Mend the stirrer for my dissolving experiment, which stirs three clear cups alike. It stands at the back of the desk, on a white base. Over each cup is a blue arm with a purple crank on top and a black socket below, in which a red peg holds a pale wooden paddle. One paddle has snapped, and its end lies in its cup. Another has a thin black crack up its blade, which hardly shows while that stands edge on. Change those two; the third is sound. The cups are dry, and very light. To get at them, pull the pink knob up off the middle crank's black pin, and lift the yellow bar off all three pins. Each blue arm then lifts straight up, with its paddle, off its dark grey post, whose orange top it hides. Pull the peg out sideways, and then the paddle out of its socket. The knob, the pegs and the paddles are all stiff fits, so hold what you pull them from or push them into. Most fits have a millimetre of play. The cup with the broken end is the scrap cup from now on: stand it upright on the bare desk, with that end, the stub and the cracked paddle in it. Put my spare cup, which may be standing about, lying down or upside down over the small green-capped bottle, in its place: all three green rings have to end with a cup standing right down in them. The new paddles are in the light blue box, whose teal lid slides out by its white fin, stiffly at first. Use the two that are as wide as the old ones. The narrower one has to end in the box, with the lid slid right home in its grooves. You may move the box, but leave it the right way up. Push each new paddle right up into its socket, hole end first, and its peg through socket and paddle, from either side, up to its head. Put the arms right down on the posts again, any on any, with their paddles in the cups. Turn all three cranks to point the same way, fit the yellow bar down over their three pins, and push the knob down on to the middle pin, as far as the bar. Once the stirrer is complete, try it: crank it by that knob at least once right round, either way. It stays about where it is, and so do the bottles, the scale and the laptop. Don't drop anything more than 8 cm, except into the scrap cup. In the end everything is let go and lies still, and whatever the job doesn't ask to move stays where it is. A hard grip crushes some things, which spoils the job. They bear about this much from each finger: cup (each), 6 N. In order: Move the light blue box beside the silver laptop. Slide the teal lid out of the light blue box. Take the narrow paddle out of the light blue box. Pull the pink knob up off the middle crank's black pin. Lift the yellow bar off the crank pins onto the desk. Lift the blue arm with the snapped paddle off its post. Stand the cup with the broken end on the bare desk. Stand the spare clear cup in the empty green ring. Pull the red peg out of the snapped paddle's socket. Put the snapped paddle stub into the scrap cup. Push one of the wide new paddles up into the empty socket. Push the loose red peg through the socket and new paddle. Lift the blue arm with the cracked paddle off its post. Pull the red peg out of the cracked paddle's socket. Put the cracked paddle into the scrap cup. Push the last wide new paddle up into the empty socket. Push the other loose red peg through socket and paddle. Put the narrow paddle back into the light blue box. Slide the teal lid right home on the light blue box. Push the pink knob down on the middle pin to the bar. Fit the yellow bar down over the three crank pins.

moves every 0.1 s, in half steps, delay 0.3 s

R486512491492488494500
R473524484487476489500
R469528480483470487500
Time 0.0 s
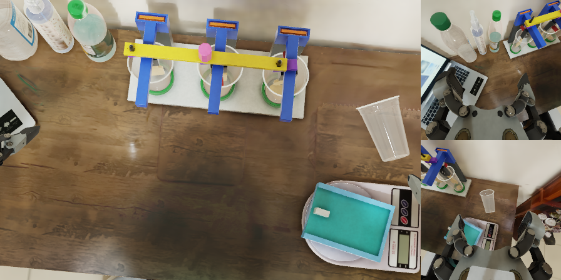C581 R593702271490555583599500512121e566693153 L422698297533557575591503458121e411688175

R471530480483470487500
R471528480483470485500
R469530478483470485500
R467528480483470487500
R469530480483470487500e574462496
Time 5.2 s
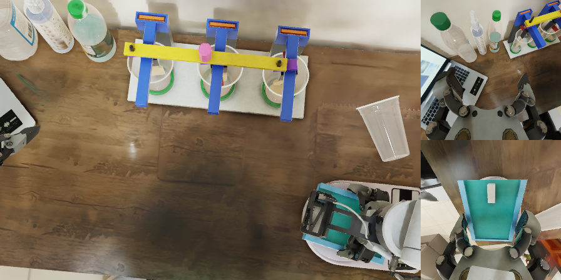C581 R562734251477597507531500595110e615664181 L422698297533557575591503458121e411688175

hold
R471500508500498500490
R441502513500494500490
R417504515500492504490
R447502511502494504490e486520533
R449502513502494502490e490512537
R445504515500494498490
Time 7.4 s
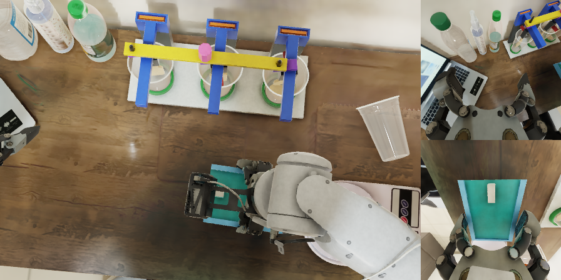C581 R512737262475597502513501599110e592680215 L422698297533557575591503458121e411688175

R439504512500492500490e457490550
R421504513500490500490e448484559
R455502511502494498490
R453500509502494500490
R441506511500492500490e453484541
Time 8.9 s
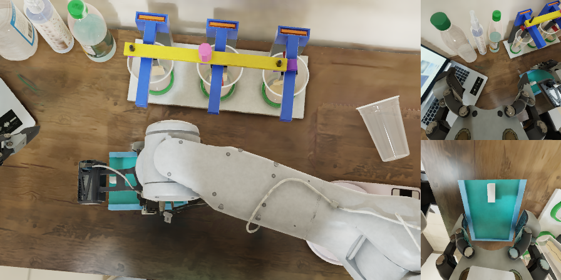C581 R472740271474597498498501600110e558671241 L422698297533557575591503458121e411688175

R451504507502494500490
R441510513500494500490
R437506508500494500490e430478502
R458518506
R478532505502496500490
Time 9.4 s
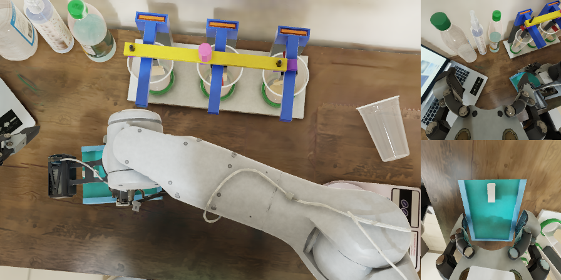C581 R458741274474596496492501600110e545669243 L422698297533557575591503458121e411688175

R492542500
R496546494
R498528494 L502508492498514504460
R498510494 L505514482494530508460
R498502494498498500514 L499522478491532510460
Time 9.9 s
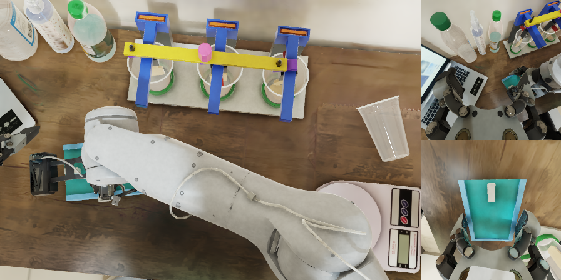C581 R452748276473596497490500599110e535668242 L422698297533557575591503458121e409687175

R498504496498498498512 L499522480491532512460
R510502499499500514510 L501528478491534512460
R520498499498500532500 L503530476491534510471e429460512
R542504504496502536500 L510536473491532510486e429454510
R542504504496502536500 L512542469491534512495
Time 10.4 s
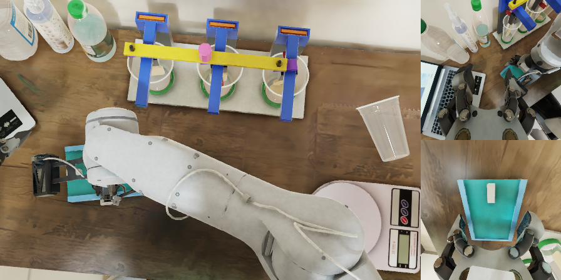C581 R450749275469595496489500599120e538669241 L424702292549564559573507432049e398682178

R540504502496502536500e584532475 L516550469491536512500
R540504502494502534500e574532470 L520552471491534510500e452464525
R538504500494502534500 L526554471491532510500e454464529
R536504500496502534500 L526564465489534511500
R526508500497502520500 L517540479494520506500
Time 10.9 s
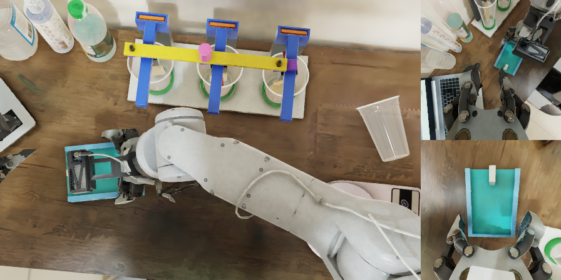C581 R458748276438579494489499599120e558675239 L429712286558572538549507413037e385674182

R514510499 L517536485496518504500e468470528
R502502498 L523544481496522506500e460462540
L519548477494522508500
R500504498 L511526487496512504500
R500504498498500500460 L510520493498510504500e480476527
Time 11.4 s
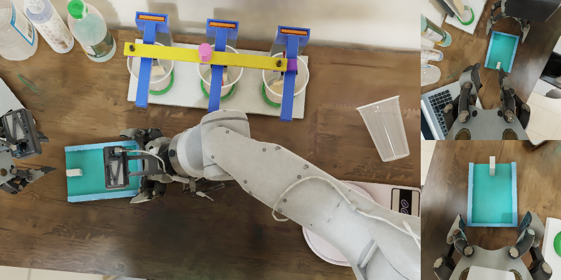C581 R462748277427568494490499600120e566678235 L435725279560577521528504404037e377668189

R500502498500500500460e502492508 L510522493498512504500e476470535
R500500498500498500460e501490510 L509526488498512504500
R500500498500498498460 L508520492498508504500
R500500500500500500460 L508514494498506502500e484478527
L506510496498506500500e478468531
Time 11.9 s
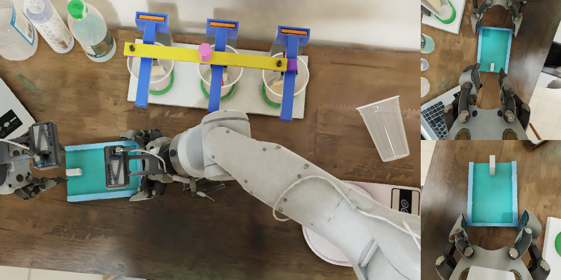C581 R463748276427568493490500600112e567678235 L438731277559580512517503401037e372662197

L500514494498508504500
L502512496500506504500
L504510496e489478523
L506510496498504500500e486472527
L498508496498506502500
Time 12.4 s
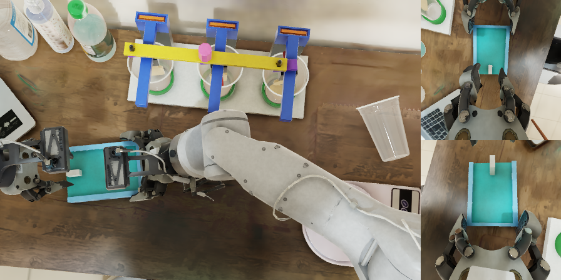C581 R463748276427568493490500600112e567677235 L439734276558581508511502401037e370659202

hold
hold
hold
hold
R500500494500508500490 L498514502500508500500
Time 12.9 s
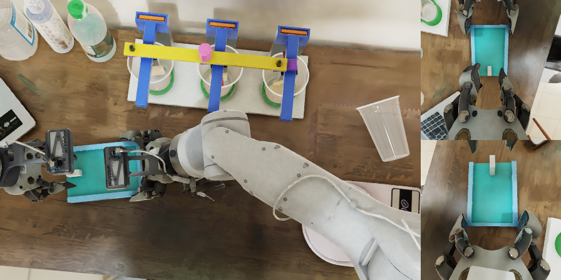C581 R463748276427568493490500600112e567677235 L440736275558581507509501400037e369657205

R501500488500514500490 L498526504500514500500
R501500484498510500490 L502518506500508500500e500496526
R499500488 L504512504e492482526
R498500496 L496516500
L498518498
L502514500
L502512500e495482522
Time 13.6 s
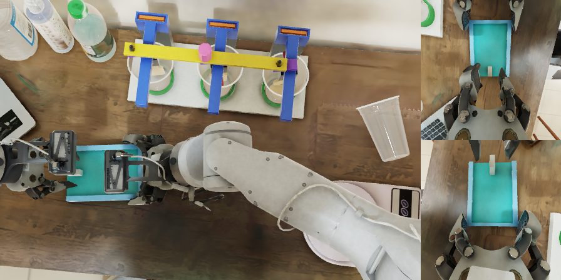C581 R463748275427568498497500600112e569678233 L440740276558581503502502400037e369657209

L502512500500502498500e492476528
L496512500
L500512502
L502506502
Le498492508
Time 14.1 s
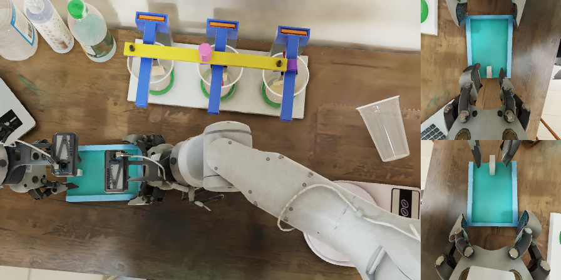C581 R463748275427568498497500600112e569679233 L440744276559581502502501400037e369655212

L502500500500500500463e498490508
L498500498500500502463
L500500500500500500477
L502500500500500500490
L502500500500500500490
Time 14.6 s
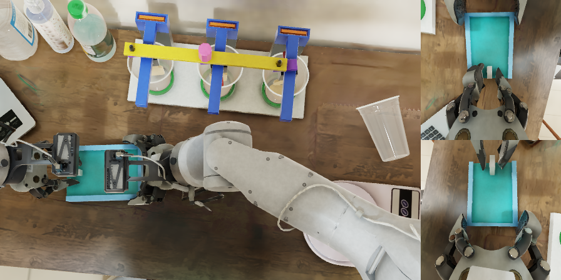C581 R463748275427568498497500600112e569679233 L440745276558581502502502400010e369655213

L502500500500500500490
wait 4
L494498500
L486498499
L478498499
L474500500e489472511
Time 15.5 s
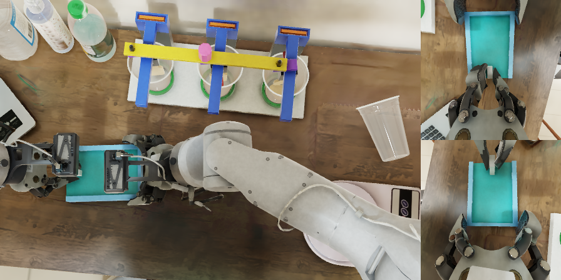C581 R463748275427568498497500600112e569679233 L440745276558581502502502400010e368654214

R504504502 L454502501e487462511
R506504502 L432504502
R510506505 L416508503500500508490
R520514507 L404514504501498512490
R521516509500502494490 L403512508501496512490
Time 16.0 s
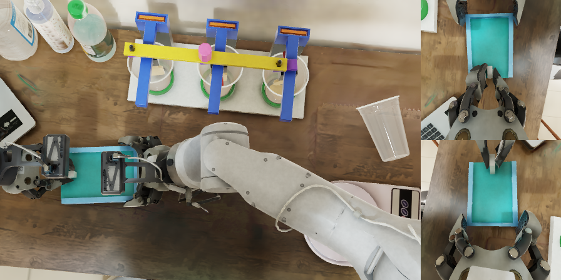C581 R460746274425566497496500600112e569679233 L436742275563578501501501400010e366649214

R510508507 L434502502500498504492
R506502504 L456502499
R504500504 L462504498
L500500500
L500500500500500500500
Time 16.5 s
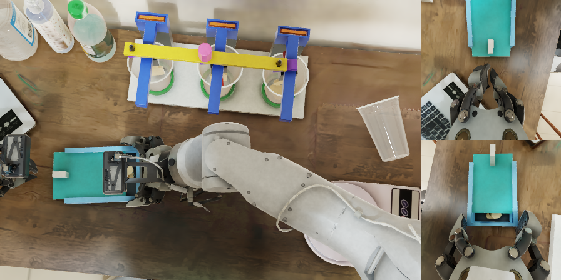C581 R462748274427568497497500600112e569679233 L419744275559581502502502400000e364643214

hold
L490502501
L494500502
L494500500
L494500500
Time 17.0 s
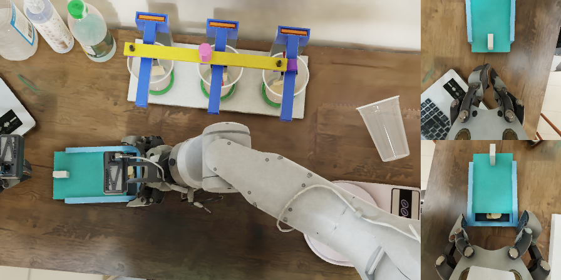C581 R463748274427568498497500600112e569679233 L418744275560580502501502400000e364642214

L494500500
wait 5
L524500501500500500532
L548498503500500502532
L562494502500502500523
L554492503500502498507
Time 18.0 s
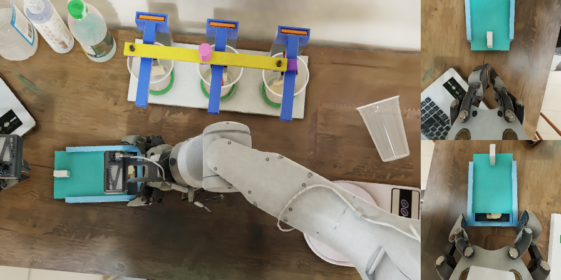C581 R463748274427568498497500600112e569679233 L418744275558581502502502400008e364643214

L542494500
L534496502
L530498502e501500512
L526496502e501496514
L518498497
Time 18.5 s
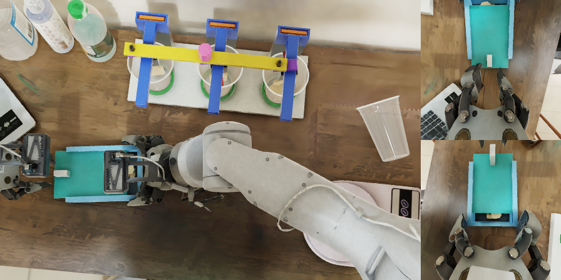C581 R463748275427568498497500600112e569679233 L429744275558581502501501400030e365646215

L516498499
L516500499
L512500499
L508504498
L508508498
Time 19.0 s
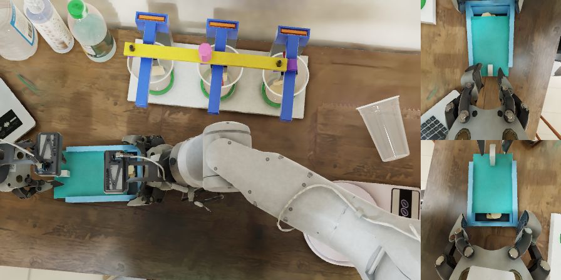C581 R463748275427568498497500600112e569679233 L434743276558581502501502400030e366647216

L506510498e501500510
L504506498e501496510
hold
L500502500500500502469
L500502500500500502469
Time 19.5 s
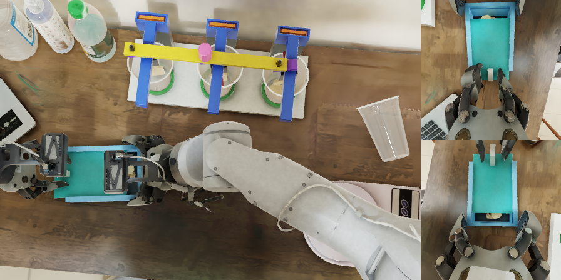C581 R463748275427568498497500600112e569679233 L435744276559581502501502400030e366647217

L502500496500500500482
L502500500500500500490
L502500500500500500490
L502500500500500500490
hold
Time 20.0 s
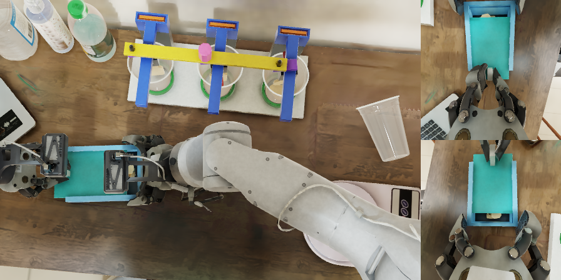C581 R463748275427568498497500600112e569679233 L435745276558581502501502400010e366647217

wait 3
L492498500
L484496499
L456498499
L434500500
R504506500 L418506501
R514512503 L410512503500498508490
R522518503500500494490 L416514505499498512490
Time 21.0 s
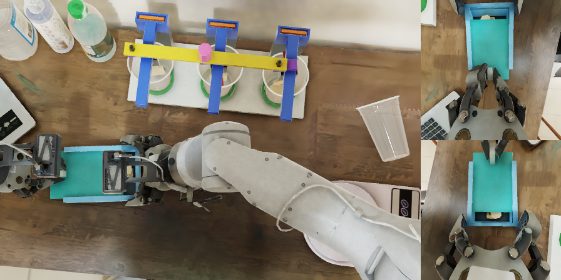C581 R461747274425566497497500600112e569679233 L432743275562579501501501400010e365644217

R510510501 L454504501
L464502500
L468502498
L472502498
L478502497
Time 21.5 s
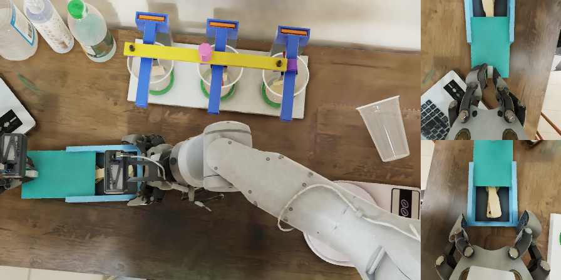C581 R463748275427568498497500600112e569679233 L418744276559581502501501400010e364641216

L482502497
L484502497
L486506499500500496490e502496508
L490508499500498492490e503504510
L488510499499500490490
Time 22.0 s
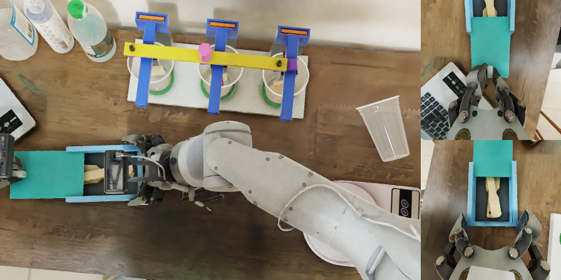C581 R463748275427568498497500600112e569679233 L413744276559581502501501400010e364640216

L494508500
L496504500
L496502500
L496502500
L496502500
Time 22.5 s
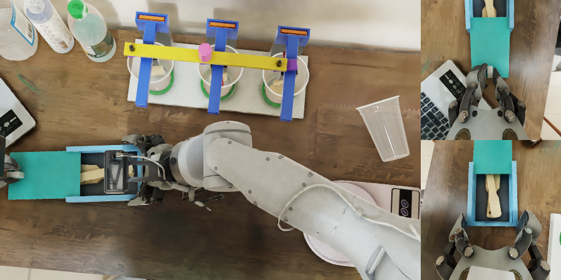C581 R463748275427568498497500600112e569679233 L412745275564577501501501400010e365641217

L496502500
L496502500
L496502500
L490500499
L484500501
L486502501
L488502501
R504502500500500498514 L490502501500498504520
R504502500500500500510 L494500502500498502520
R504498502500500500508 L500496500500500500516
